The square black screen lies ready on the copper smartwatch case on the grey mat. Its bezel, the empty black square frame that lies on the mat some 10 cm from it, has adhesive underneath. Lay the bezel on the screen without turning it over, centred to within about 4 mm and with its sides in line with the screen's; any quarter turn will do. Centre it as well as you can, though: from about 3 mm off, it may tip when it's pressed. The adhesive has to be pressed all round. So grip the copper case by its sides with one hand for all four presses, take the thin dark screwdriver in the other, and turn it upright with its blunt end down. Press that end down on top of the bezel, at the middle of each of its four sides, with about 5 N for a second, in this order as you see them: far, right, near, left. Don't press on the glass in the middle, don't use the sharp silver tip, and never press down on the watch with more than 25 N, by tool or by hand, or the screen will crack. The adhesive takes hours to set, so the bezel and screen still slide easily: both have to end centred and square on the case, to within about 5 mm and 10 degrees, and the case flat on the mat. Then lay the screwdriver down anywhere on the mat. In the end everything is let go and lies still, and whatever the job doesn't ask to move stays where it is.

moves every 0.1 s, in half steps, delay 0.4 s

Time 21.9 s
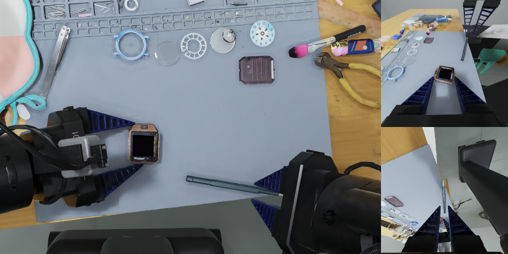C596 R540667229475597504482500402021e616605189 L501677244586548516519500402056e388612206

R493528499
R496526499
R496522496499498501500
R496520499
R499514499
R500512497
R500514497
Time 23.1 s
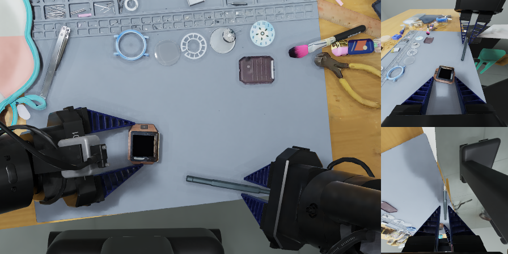C596 R538675229474596505483501401021e614610188 L501677244586548516519500402056e388612206

R500502497500500500494
R501502496499500499495
R503502497497500500495
R501504499499500501495
R501502499500500500495
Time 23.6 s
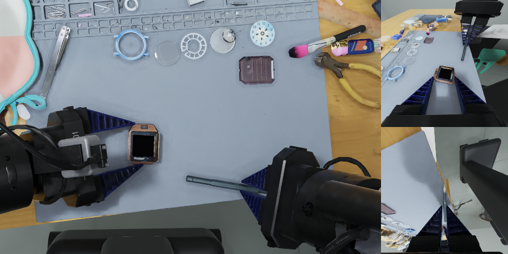C596 R537677229474597505483501401011e613611188 L501677244586548516519500402056e388612206

R501502499499500499495
R501502499499500499506
hold
hold
hold
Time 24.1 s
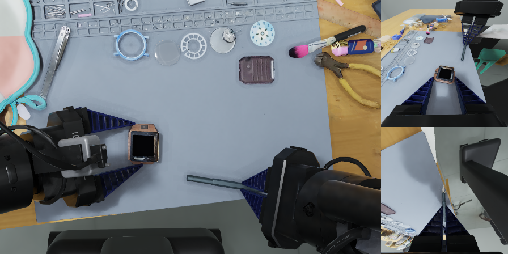C596 R538677229474597505483501401008e613611188 L501677244586548516519500402056e388612206

R500496500500496497500
R501490501501490496500
R499478510504480493500
R497470517504470490500
R493472530504466487500
R492478540505466486500
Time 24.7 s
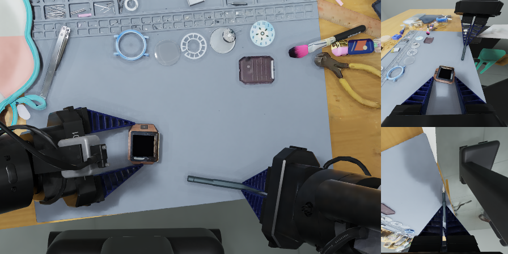C596 R538676229476597504485501401008e613611190 L501677244586548516519500402056e388612206

R489482543505466489500
R489484543505466489500
R489484543505466486500e468470570
R489482543505464486500e468460570
R494482544505464486500
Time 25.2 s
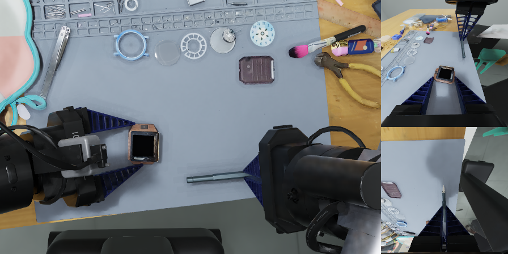C596 R537670235485599502514504401008e608610204 L501677244586548516519500402056e388612206

R491484541504466487500
R489484543504466487500
R489484543505466486500e465452550
R491484541505466486500e470444546
R494482541505466486500
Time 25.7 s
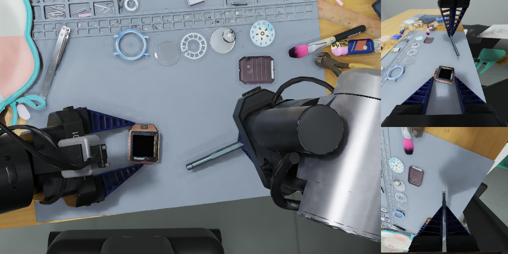C596 R535667246497600504546505411008e599604220 L501677244586548516519500402056e388612206

R489486531507466490500
R489488526511466494500
R490490516513466496500e499460510
R487490510514466497500e504456507
R492488509514464497500
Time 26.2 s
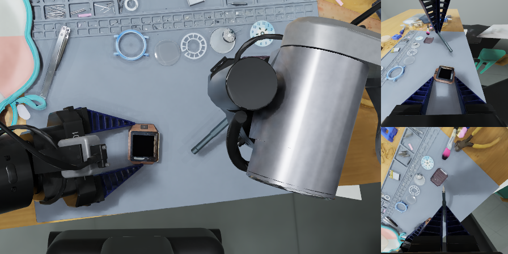C596 R532663256507599509573501431008e590596231 L501677244586548516519500402056e388612206

R490490507513464498500
R489490509514464500500
R489490509514464500500
R489490506513466498500
R489492506514466497500
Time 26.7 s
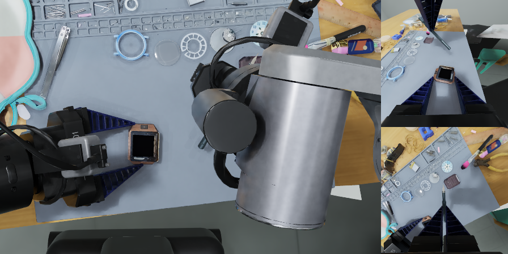C596 R529661260505597522591505458008e590590233 L501677244586548516519500402056e388612206

R489492506516464498500
R489490506514464500500
R490492504513466498500
R489492506513466498500
R489492506513464498500
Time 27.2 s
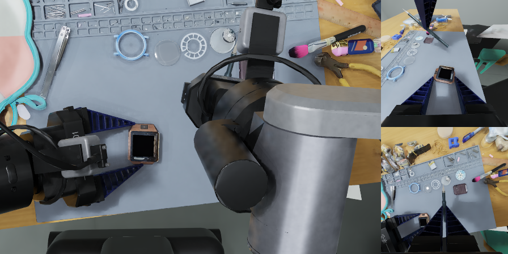C596 R526658263496593535599508491008e592588231 L501677244586548516519500402056e388612206

R492492506513466498500
R490492504513466498500
R490492504513466498500
R489492500514466503500
R487492496514468505500
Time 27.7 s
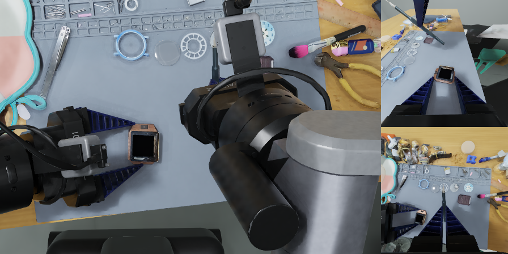C596 R523656265484588544597505525008e597586228 L501677244586548516519500402056e388612206

R484492485514472511500
R478490479516474518500
R478492471514474520500
R478490471516474521500
R478490471516474521500
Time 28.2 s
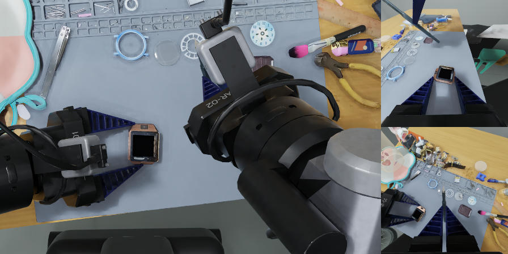C596 R520653265467581548584502554008e604584221 L501677244586548516519500402056e388612206

R480492469513474521500
R480492469513474521500
R481494473514476520500
R483494475514476520500
R483494475516474521500
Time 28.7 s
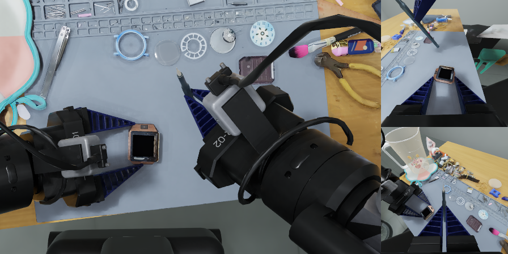C596 R513650259440564548567507574008e614583207 L501677244586548516519500402056e388612206

R493498487509486511500
R494500489504490510500
R487492485509484514500
R491498486509486511500
R490502490509488511500
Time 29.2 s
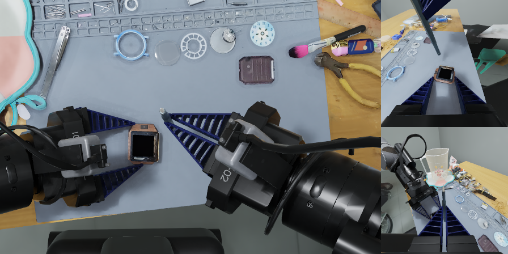C596 R508647252420545539546506589008e617583199 L501677244586548516519500402056e388612206

R489504492509488511500
R490508493507488510500
R493506496504490507500
R494506500504494504500
R493506502506494506500
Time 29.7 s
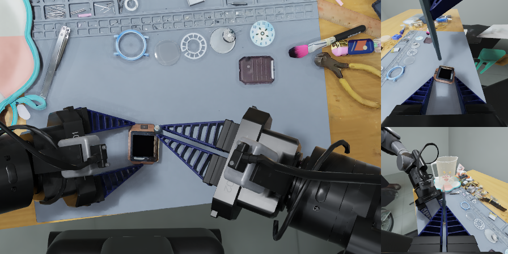C596 R505646249411533531534503594008e617586198 L501677244586548516519500402056e388612206

R497504500503496503500
R501504501
hold
hold
hold
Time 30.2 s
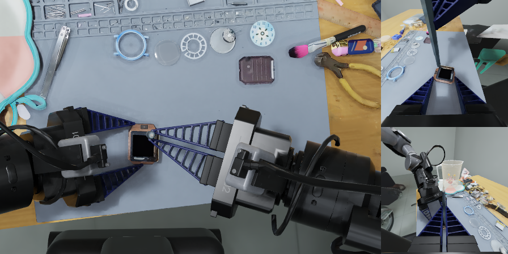C596 R503648248407526526527500596008e616590200 L501677244586548516519500402056e388612206

R496508501
R493514502
R494516500
R497516500
R500512500
R500510500
R500510500
